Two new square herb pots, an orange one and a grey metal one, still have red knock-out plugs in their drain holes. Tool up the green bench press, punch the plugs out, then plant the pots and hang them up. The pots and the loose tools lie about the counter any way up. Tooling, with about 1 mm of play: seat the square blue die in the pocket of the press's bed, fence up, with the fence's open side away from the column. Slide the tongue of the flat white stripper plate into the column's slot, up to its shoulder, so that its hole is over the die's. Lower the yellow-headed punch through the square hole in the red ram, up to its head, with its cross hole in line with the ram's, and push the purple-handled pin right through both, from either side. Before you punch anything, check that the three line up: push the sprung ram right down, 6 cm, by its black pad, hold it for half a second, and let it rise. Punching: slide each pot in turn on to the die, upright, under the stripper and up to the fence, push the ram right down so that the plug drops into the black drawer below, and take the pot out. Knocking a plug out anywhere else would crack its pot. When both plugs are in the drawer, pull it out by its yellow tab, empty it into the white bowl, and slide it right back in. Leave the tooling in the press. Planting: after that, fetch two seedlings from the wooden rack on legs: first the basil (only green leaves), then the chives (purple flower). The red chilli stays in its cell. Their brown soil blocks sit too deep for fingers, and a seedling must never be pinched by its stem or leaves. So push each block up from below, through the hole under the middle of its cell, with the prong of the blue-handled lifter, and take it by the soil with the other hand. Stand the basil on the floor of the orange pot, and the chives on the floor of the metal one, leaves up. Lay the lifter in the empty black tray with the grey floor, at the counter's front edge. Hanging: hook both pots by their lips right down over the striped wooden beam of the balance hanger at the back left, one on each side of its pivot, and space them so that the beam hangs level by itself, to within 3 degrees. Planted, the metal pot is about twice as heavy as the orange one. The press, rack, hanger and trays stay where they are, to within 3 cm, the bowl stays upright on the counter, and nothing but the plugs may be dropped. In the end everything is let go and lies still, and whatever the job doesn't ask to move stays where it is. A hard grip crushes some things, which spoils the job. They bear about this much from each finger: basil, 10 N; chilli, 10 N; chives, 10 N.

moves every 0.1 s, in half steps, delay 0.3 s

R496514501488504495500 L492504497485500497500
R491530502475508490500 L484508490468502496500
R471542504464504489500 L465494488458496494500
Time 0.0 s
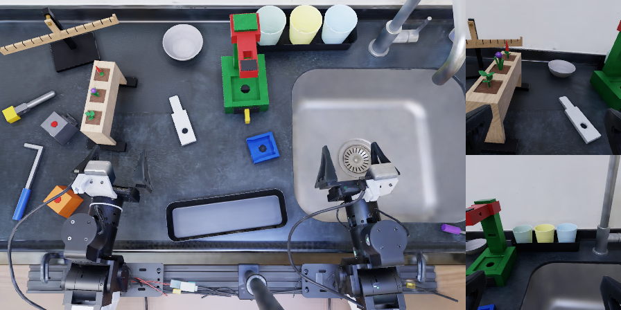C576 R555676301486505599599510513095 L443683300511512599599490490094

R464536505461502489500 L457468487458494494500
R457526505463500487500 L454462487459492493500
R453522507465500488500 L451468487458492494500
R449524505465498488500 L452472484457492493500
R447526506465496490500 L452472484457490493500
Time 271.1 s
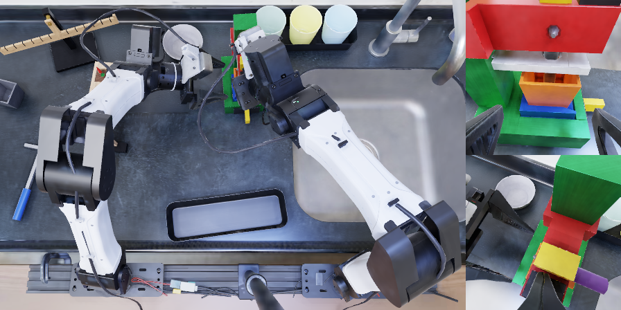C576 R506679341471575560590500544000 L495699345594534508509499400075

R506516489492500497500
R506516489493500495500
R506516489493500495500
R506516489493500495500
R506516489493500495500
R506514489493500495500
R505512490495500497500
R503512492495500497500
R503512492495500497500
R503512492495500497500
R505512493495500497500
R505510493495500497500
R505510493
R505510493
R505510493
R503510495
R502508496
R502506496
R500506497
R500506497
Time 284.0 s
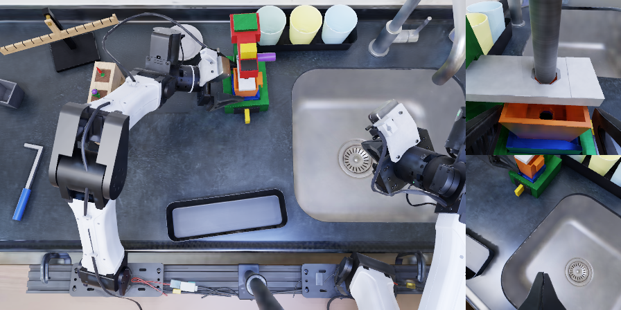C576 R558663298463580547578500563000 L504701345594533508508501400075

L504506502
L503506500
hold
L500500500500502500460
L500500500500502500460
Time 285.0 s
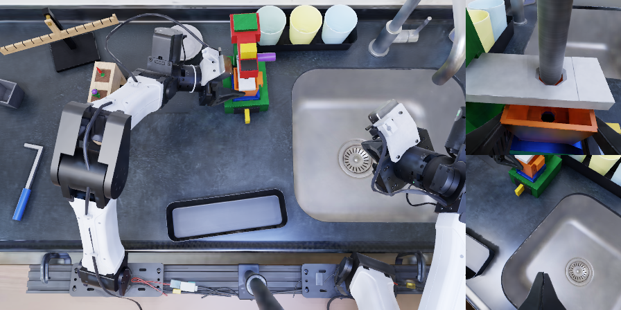C576 R558663298462580546578500563000 L505702345594534509509500400053

L502464499511500498490
L502462493513500497490
L502460487513500497490
L503460476513500497490
L504462468511498498490
L505462464509498498490
L505464464509498498490
L505464466509498498490
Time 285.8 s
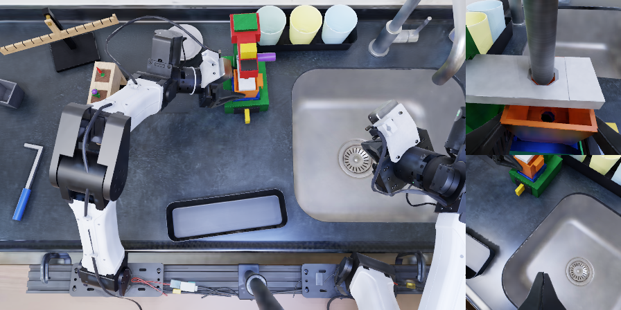C576 R558663298462580546578500563000 L505702344594533509509502400053

L504464465509498498490
L503466463506498498490
L504470462506498498490
L504474462503498497490
L504476465
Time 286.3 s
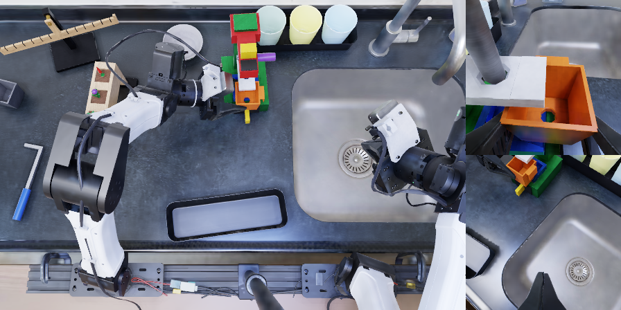C576 R558663298462580546578500563000 L506702336594533508508502400053

L501478470500496500490
L499476477
L500476479
L499476480500496500490
L500476479
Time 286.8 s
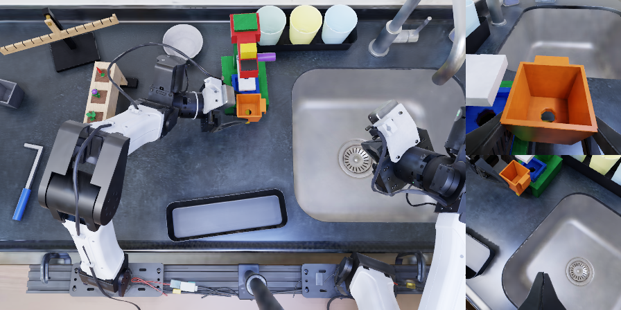C576 R558663298462580546578500563000 L506703329594533507507501400053

L500464484
L500460484507498496490
L501458492507498496490
L500456497509498495490
L500458500509498495490
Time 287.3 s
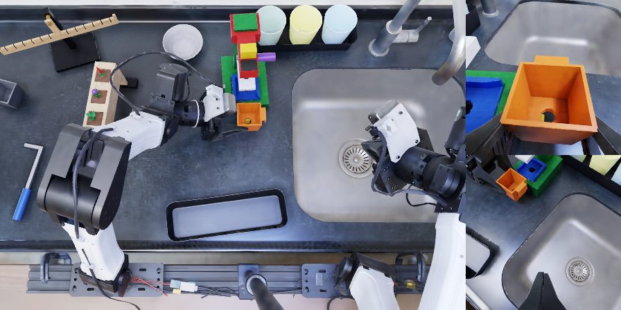C576 R558663298462580546578500563000 L506705325593535506507496400053

L498458501509498495490
L498458501510498496490
L498456501510498496490
L500460503510498496490
L500472503507498496490
L500490503
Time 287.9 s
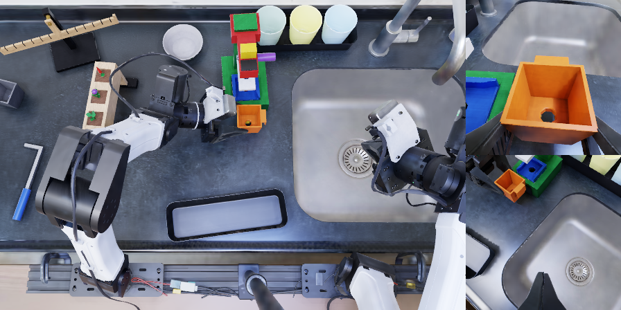C576 R558663298462580546578500563000 L506704324593535506507496400053

hold
hold
hold
hold
hold
